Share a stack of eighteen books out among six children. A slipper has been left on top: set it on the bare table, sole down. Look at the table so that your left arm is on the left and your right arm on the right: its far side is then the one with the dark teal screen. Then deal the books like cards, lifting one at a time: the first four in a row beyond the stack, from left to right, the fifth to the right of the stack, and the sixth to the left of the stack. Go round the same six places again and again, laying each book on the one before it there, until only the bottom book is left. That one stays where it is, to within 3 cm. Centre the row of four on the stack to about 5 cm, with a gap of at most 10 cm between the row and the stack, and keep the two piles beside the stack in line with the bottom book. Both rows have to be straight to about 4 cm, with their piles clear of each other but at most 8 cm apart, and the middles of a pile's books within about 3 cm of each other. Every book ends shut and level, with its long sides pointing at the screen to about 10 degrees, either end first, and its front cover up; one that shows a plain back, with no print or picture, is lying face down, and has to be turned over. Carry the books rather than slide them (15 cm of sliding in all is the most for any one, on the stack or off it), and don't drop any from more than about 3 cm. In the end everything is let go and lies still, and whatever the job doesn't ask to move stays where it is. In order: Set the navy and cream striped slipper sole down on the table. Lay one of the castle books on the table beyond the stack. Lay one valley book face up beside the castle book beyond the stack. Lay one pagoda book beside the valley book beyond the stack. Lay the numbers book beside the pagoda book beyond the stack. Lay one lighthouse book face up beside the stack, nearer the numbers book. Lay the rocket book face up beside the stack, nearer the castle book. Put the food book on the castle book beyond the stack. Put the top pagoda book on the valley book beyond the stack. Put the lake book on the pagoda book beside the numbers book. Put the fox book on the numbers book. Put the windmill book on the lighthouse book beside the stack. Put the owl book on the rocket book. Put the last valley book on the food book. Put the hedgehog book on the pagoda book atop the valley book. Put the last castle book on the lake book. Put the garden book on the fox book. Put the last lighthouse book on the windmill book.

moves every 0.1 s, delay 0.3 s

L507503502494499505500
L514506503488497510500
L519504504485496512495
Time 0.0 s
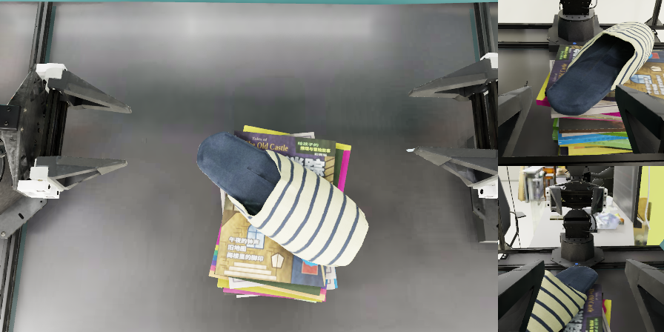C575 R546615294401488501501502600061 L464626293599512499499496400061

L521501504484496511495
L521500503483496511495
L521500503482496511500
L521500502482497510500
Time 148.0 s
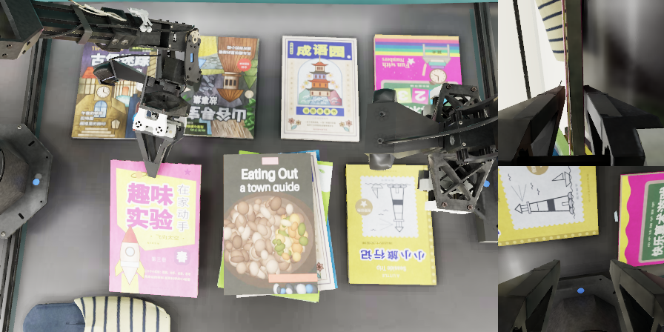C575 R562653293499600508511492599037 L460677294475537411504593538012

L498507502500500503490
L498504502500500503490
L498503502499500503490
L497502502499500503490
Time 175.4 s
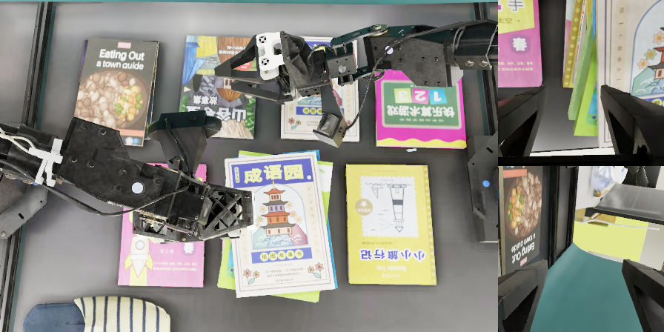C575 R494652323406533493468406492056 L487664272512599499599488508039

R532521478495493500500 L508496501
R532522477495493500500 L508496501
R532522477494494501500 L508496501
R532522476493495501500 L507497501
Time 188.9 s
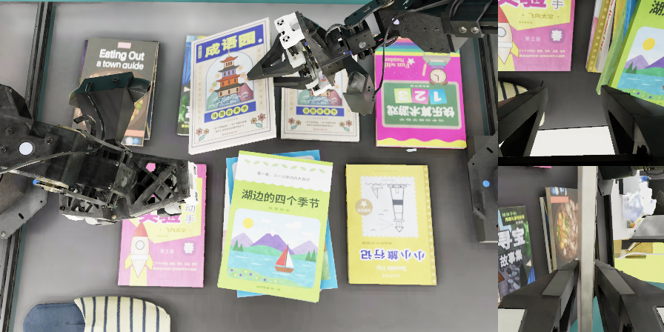C575 R501663330412540473456411509009 L471647276517599498598483511039

R482512519505502499492
R484506514504501500492
R486502511504501501492
R489501508503501502492
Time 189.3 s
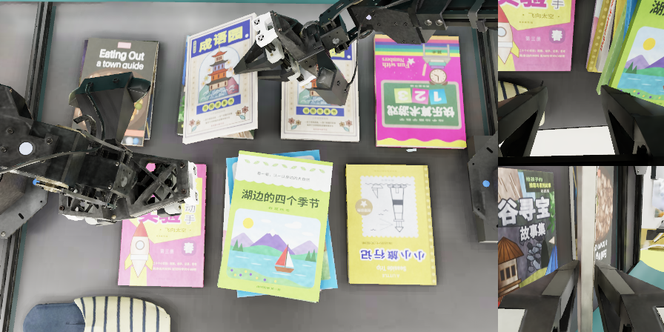C575 R496674337416550477448415505009 L471647276517599498598483511039

R490499508503501503492
R490496507502501503492
R490495507502502503492
R489494507502502504492
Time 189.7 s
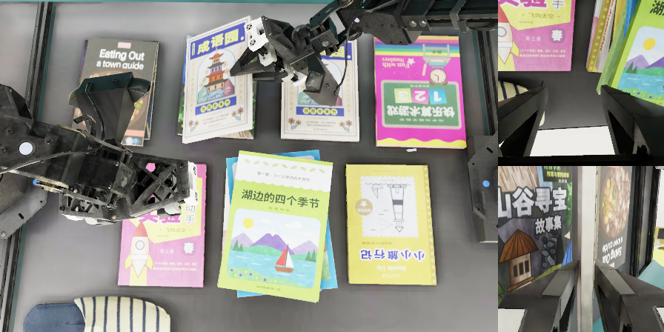C575 R494680339418553478445416503009 L471647276517599498598483511039

R489494508502501504492
R490495507502501503492
R491493507501502503492
R492492506501502503492
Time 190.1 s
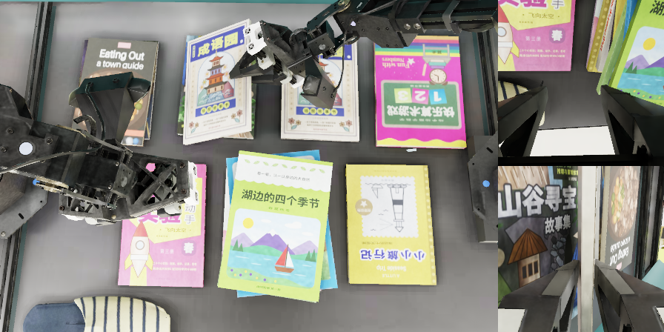C575 R493683339418554479445417502009 L471647276517599498598483511039

R493491506501502503492
R492490506501502503492
R493490506501501503492
R493491506500501503492
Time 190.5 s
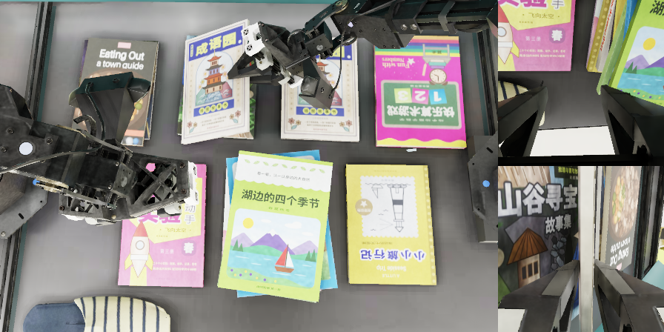C575 R493683340418553479445416501009 L471647276517599498598483511039

R494491505
R496491505
R498495503
R499496502
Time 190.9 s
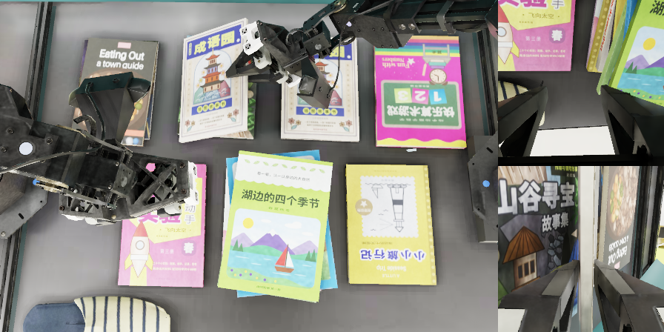C575 R492683340418553479446416501009 L471647276517599498598483511039

R499497502
R500498501
hold
hold
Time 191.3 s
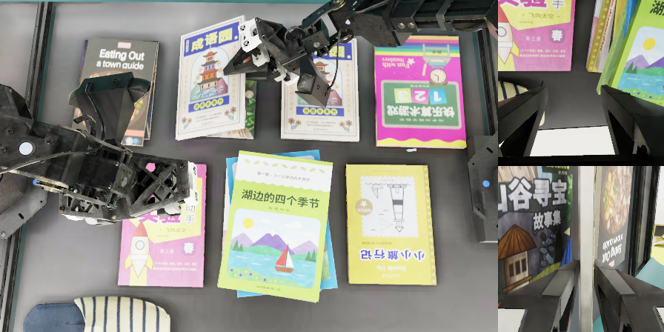C575 R491682341417552480447415501009 L471647276517599498598483511039

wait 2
R501503502 L507511498498502494500
R501507502501501500492 L515521496497503489500
R502510502503500498514 L518525495496504485500
R503516500504500496507 L517524496496504484500
R503519498505499495519 L514522497497504484500
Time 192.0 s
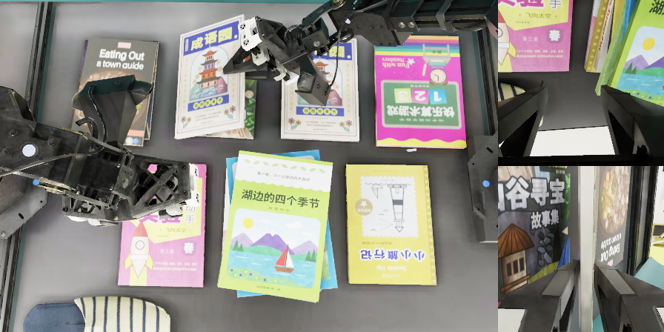C575 R491681341416551480448415502009 L472650276520598497598480510039

R504520496505498494513 L512521498497503484500
R504520494506497494523 L509520500497503484500
R502520492506497494516 L507517501497504483500
R504521491505497494523 L505515502498503484500
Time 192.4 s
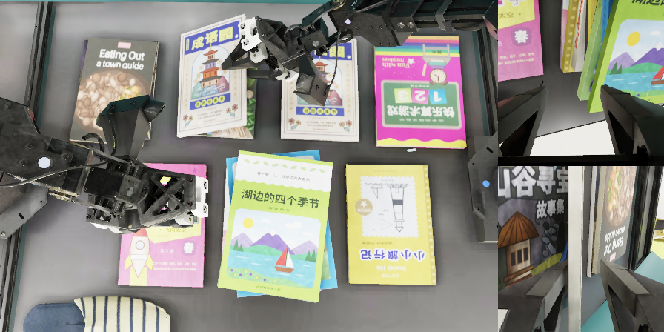C575 R491683343417553483446416498025 L477659273537593491593464507039

R505521491505497494516 L504515503498503484500
R518517492504497495508 L503514502498503484500
R530513492502498496500 L502512503498502484500
R538505495 L501511503499502484500
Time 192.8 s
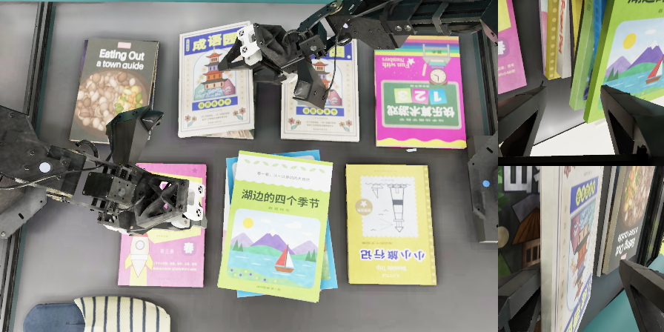C575 R492687343420558486443419492055 L479667273552584486585448504039

R540497499 L500510503499502484500
R529486499501501499500 L500509503499501485500
R518478496502502499500 L499510503499501486500
R507482488504506497500 L498509503499502486500
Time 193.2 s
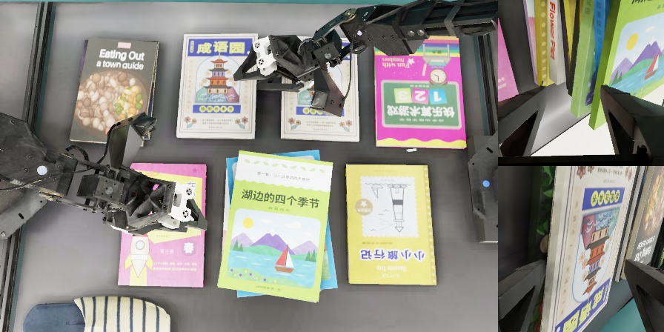C575 R501690341422561485440421489059 L479672273566573482574433502039

R502493482507509495500 L498508503499502486500
R499498476509512494495 L499507504499501486500
R499499475511514493495 L499506504499500487500
R505494477512515491495 L499504504500500487504
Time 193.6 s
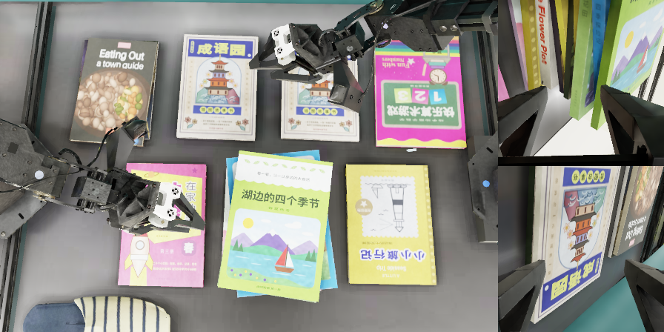C575 R506682342421561493439421491059 L479674273578559480561421502039

R510489478512516490500 L498503505500500487500
R516484475510514489495 L498502506501499487500
R520483472507512488500 L498501506501499487500
R516490478503507490500 L498501505501499491500
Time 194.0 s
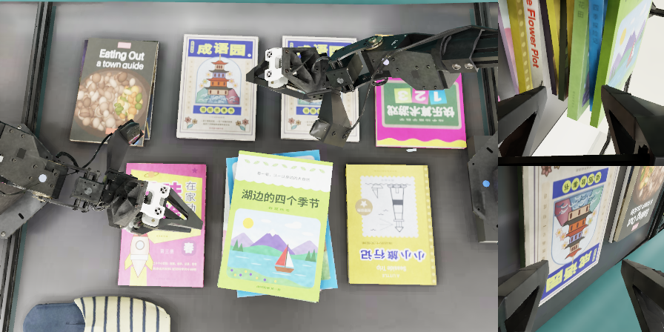C575 R505678334427566516432427492054 L479676274586545478547412504041

R516494475498506490500 L498500504501499492500
R517493471496506489500 L498501505501499492500
R515490466497504489500 L498500504501499492500
R512490461495501489495 L497500505501499492500
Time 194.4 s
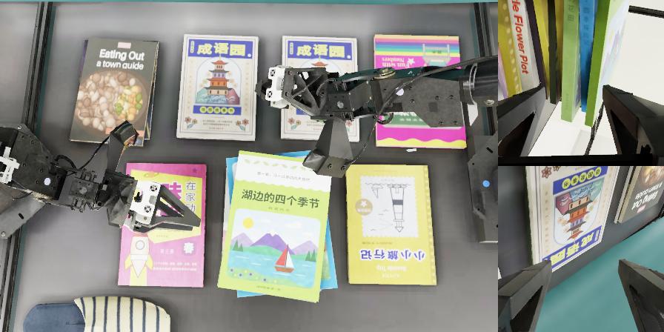C575 R509671326437572530424435496050 L479676274592533478535406504042

R512492460494500489495 L497500505501499491500
R513494459493500488500 L497500506501498491500
R508497471495499492500 L497500506501498494500
R509499471495498491500 L497500506502498495500
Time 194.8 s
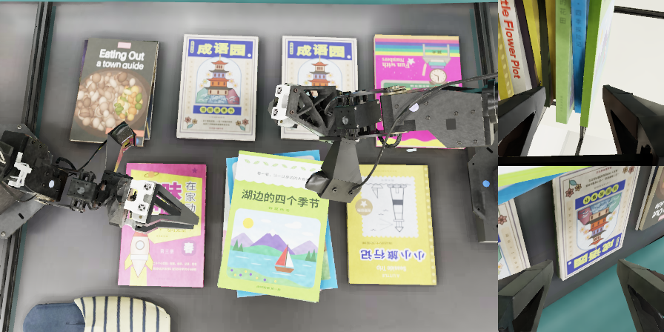C575 R514667315448581529417445504047 L479675275595523478525403505042

R510499467494498490500 L497500505502498494500
R512499458493498488500 L496500506502498493500
R509500470496498492500 L496500504502499495500
R510501471496498491494 L497500504502499495500
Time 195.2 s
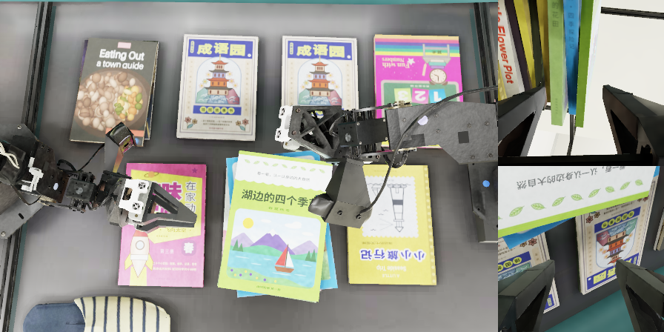C575 R518665304457588522412454510046 L478675276597515479517402505042

R512501468495498489494 L498500504502499494500
R515502460493498487500 L498500505502498493500
R511503471496498491500 L498500505502498495500
R511506475497499490500 L500500504502498496500
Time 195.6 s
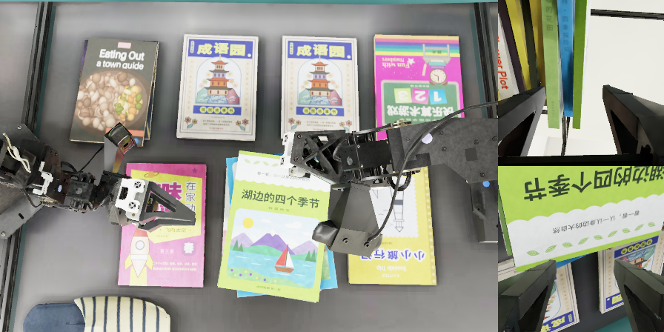C575 R521664293466593514408464513042 L478675276598509480510401505042

R511510476497499489500 L502500503502499496500
R512510475498498489500 L503499503502499496500
R510509477498498490500 L503499503502499496500
R507508484499498493500 L502499503502499497500
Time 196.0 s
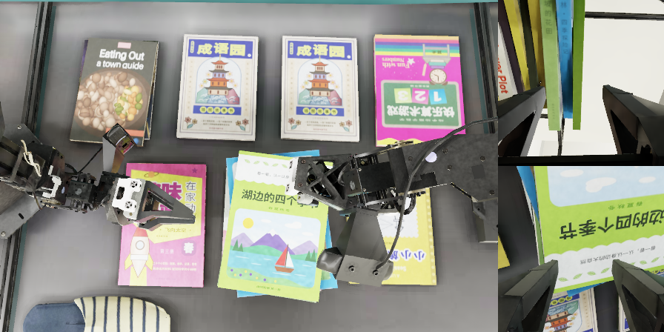C575 R525663283475597507405474516040 L478675277598504481505400505042

R506512490500498494500 L504499503502498497500
R505513492501499495500 L506500503502498498500
R505514493501499495500 L506500503
R505515494501498495500 L505500502
